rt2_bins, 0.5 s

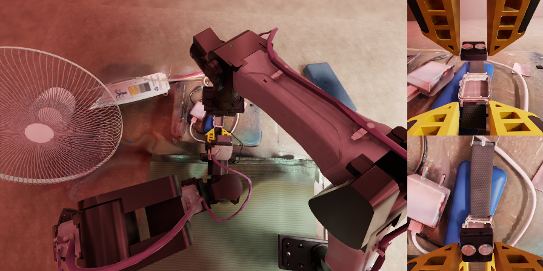R 359 -11 66, 5 4 -100, 7 -100 -4, 24. L 306 -12 26, 99 7 -9, 7 -100 -2, 20. Camera 153 1 544, 26 5 -96, 11 -99 -3

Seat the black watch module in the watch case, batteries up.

0 128 128 128 128 129 128 205 128 128 128 128 128 128 213
